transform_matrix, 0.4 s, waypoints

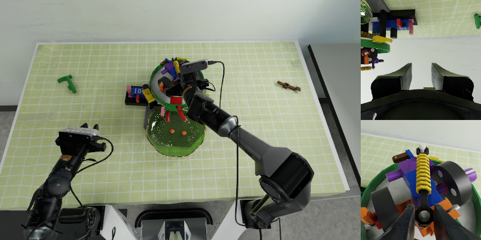R 434 -41 236, 80 16 -58, 23 -97 3, 18. L 265 259 218, 89 -15 -42, 17 99 0, 28. Camera -3 1 868, 41 -4 -91, -4 -100 3
right matrix: 0.560 0.226 0.797 0.434 0.159 -0.974 0.164 -0.041 0.813 0.035 -0.581 0.236; gripper: 0.018
left matrix: -0.416 0.166 0.894 0.265 0.067 0.986 -0.151 0.259 -0.907 -0.003 -0.422 0.218; gripper: 0.028

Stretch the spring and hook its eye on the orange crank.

right matrix: 0.583 0.218 0.783 0.430 0.148 -0.976 0.162 -0.039 0.799 0.022 -0.601 0.243; gripper: 0.000
left matrix: -0.416 0.166 0.894 0.265 0.066 0.986 -0.152 0.259 -0.907 -0.004 -0.422 0.218; gripper: 0.029
